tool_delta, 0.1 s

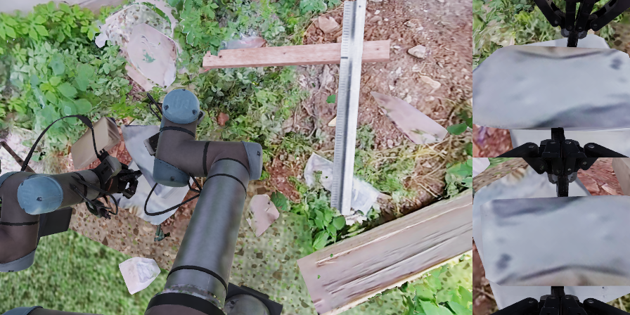R -321 861 77, -35 91 -23, -51 3 86, 0. L -442 841 13, 23 96 16, 61 -1 -79, 0. Camera 955, -17 98 7, 99 17 0

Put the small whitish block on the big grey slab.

R494499498500501500499 L496499494500501500501
